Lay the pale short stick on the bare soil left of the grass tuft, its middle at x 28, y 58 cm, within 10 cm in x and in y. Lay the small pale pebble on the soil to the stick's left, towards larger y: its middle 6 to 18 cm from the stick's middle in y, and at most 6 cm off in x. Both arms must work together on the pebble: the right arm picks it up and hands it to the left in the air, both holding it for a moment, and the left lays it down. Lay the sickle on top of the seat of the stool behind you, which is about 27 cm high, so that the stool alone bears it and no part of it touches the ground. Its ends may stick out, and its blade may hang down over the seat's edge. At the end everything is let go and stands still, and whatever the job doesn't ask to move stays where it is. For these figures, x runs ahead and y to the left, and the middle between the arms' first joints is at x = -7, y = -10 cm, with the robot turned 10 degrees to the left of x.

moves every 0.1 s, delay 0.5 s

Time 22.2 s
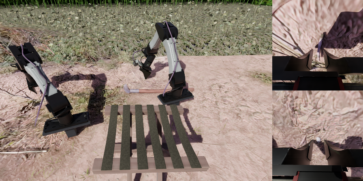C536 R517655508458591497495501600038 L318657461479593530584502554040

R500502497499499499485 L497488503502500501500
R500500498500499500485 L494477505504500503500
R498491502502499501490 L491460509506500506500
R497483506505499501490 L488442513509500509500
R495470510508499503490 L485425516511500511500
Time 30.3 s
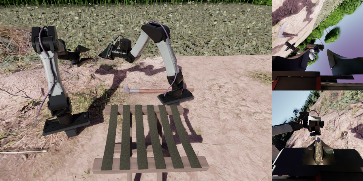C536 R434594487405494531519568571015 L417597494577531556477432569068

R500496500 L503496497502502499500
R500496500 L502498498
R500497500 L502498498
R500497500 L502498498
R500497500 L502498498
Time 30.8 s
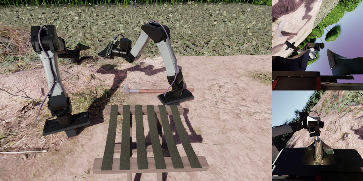C536 R434593487405492531518568571015 L419593493578528556478429567068

R500498500 L502498498
R500498500 L502498498
R500498500 L501498499
R500498501 L501498499
R500498500 L500498500
hold
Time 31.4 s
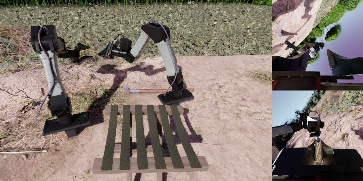C536 R434592487405492531518568571015 L419593493579527555478429567068

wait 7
R500499500500500500508 L512501495499502500495
R500499499 L521503490498505499495
L527505488497506498495
R500499499499500500500 L522505490497505498495
L516505492497504499495
L512502495498503499495
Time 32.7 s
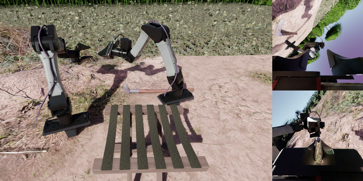C536 R434592487405491531517568572015 L419592492579527555478429567067

L511501496498502500495
L512501496498502500500
L511502496498502500500
L508504496
L507505497497501500500
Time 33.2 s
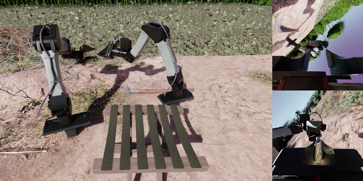C536 R434592487405491531517568571015 L428593489583527548482430570058

L507505497498502500500
L506504499
L504504499
L501504499
L500504500
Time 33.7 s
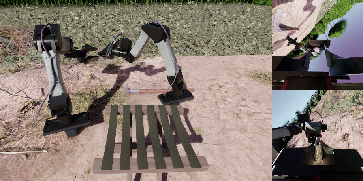C536 R434592487405491531517568571015 L433592487585527546485430570055

L500504500
L500504500
L500504500
L500504500
L500504500
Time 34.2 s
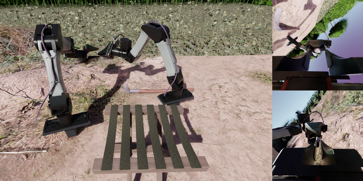C536 R434592487405491531517568571015 L434592487586527544486430570055

L500504500
L500504500
L500504500
L499504500
L499503500
L499503500
L499503501
L499502501
R500498500 L499502501
R500498500 L499502501
R500498500 L499502501
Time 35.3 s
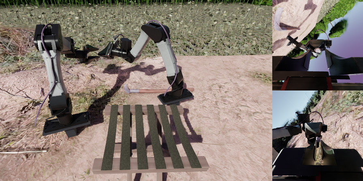C536 R434592487405491531517568571015 L434593487586527544486430570055

R500497499 L499502501
R500497500 L499502501
R500498500 L499502501
R501497500 L499502501
R501497500 L499502501
R501497500 L498505502498499499500
R501497500 L498507503
R501497500 L497508503
R501498500 L497508503
L497508503
L498508503
L498508503
L498506503
L498504502
L498503502
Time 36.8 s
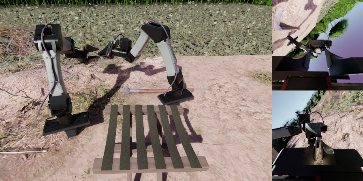C536 R434591486405491531517568571015 L434593487586527544486431571055

L499503502
L499503502
L499503502
L498503502
L499503502
L499503502
L499503502
L498503502
L498503502499499500460
L499503502499499500460
L500503502499500500461
L499503502499499500478
L499503502499499500478
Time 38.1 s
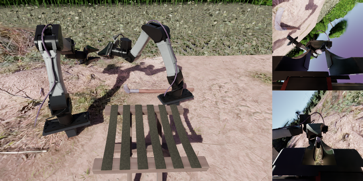C536 R434591486405491531517568571015 L434594487586527544486432571055

L499503502499499499478
L499503502
L499503502
L499503502
L499503502
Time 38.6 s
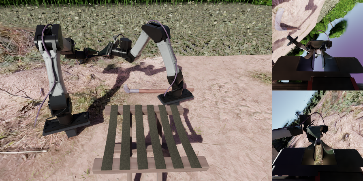C536 R434591486406491532517569570015 L434594487586527544486431571023

L499503502
L499503502
L499503502
L499503501
L499503501
L499503500
L500503500
L500503500
L500503500
L500503500
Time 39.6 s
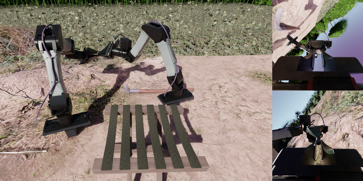C536 R434591487406491532518569570015 L434594487586527544485431571023

L500503500
L500503500
R499500499500499500535 L499503500
R499500499500499500535 L499503500
R499500500500500500522 L500503500
L500503499
R500499502 L500503499
R500499502 L500503499
R500499502 L500503499
R516496501 L477504494500500503490
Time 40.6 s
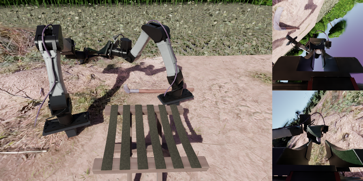C536 R434592486405491531517568571049 L434594487586526544484432572023

R532494499500500500500 L454505488500500505490
R544494496502498498500 L436508484499500512490
R549488499505498498500 L429509479499501518490
R547492497508495495500 L437513472498503522490
R544501491509492492500 L446520467495504525490
R542510489509490489505 L449524465493504526490
R542520487508490486505 L447524467492504527490
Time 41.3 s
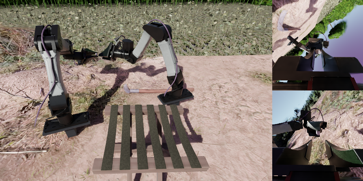C536 R442595483404496529519569570049 L423596488583531546485432572023

R543525487507490484506 L443522469493504528490
R543527486506490482500 L441520470493504528490
R544527485506490482500 L441520469493504528490
R545528484505489482500 L441520469492503528490
R546532483504489481500 L440520470492503528490
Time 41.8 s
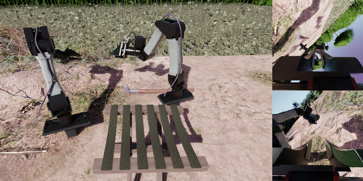C536 R461592481402498522517557580054 L397601484569553549504429571023

R547534483503489481500 L439520471492503528490
R548535480502489480506 L437520472493503528490
R549535478502489480506 L437519471493503528490
R549535476501489481505 L434519473493503529490
R550533475501488481500 L432517476494503530490
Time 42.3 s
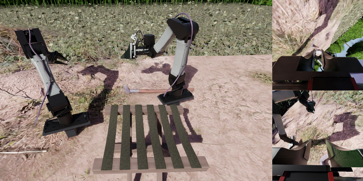C536 R478596477402512513517541590056 L372608478545575549526437573023

R550530475501488482500 L428516479495503532490
R549523475502487483500 L427515480496503533490
R548518474502487484505 L425515481496503533490
R548516472502487484505 L425516480495502533490
R548516470501487484505 L425520478494502532490
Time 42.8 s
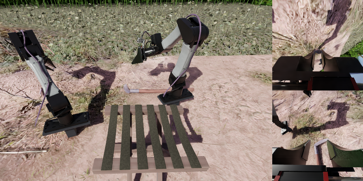C536 R497605473405531506515526596063 L350616470519588544542452578023

R550517470501487484500 L425523478493501531490
R551518469500487483500 L424528480493501531490
R550518468499487483500 L423533482493501531490
R546523468498487483500 L430543486493502526490
R543527469498488483500 L436551491493502522490
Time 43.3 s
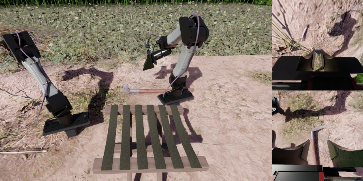C536 R515613470412548502507510599068 L325621465487589543555471578023

R531532471494490486500 L448559496493502516490
R520536470490493489500 L456559502494502512490
R511531471488495492500 L465536504497502511490
R508524479490498493500 L472516503499501510490
R506515485492499495500 L478502500499501510490
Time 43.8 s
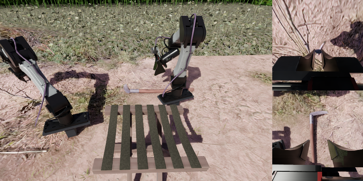C536 R533620467423564502497494600069 L302638461463584539560489580023

R505512486491500496500 L482510497498501508490
R504509485490500498500 L485514495497501506490
R503507483489500498500 L488519493496501505490
R502505482488501499500 L491522491495501504490
R501504482488501499500 L494526489494501502490
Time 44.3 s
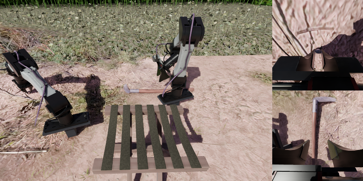C536 R538630463430572498491494599069 L295657463459583537561494579023

R501504481488501499500 L496516488494500501490
R501504481488501499500 L498506486493500500490
R501504481487501499500 L499507486493500500490
R501504481487501499500 L499507486493500500490
R501504481487501499500 L499507485493500500490
